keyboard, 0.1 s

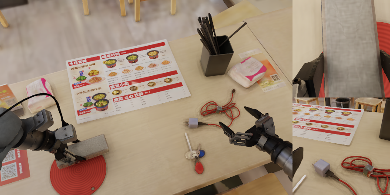R 261 813 466, -52 30 80, 84 1 55, 100. L -203 903 386, 45 88 17, 36 0 -93, 58. Camera 959, 0 84 55, 100 0 0

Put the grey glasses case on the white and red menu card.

L> r1 w15 x14
